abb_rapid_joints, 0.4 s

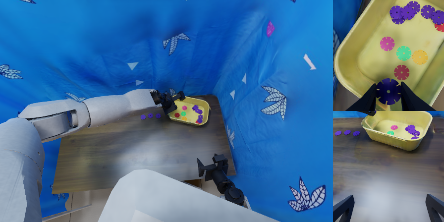R joints 37 -15 15 108 1 -14 16, 297 -71 162, 64 51 -57, 56 -82 -11, 88. L joints 26 43 -66 -79 35 27 11, 527 173 96, 35 -37 -86, -77 -64 -4, 30. Torso joints -47. Base. Head 20 66. Camera 137 78 968, 37 13 -92, 35 -94 0
T_ROB_R: MoveAbsJ [36.9,-15.0,14.8,107.6,1.0,-13.8,16.4], vmax, fine, tool0;
T_ROB_R: g_MoveTo 88.2;
T_ROB_L: MoveAbsJ [25.5,43.0,-66.3,-78.6,34.6,27.3,10.7], vmax, fine, tool0;
T_ROB_L: g_MoveTo 30.0;
Set_torso [-46.8];
Set_base [0.0,0.0,0.0];
Set_head [20.2,66.4];

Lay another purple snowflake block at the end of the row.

T_ROB_R: g_MoveTo 90.0;
T_ROB_L: MoveAbsJ [17.1,51.7,-60.2,-82.4,36.0,22.1,10.5], vmax, fine, tool0;
T_ROB_L: g_MoveTo 25.2;
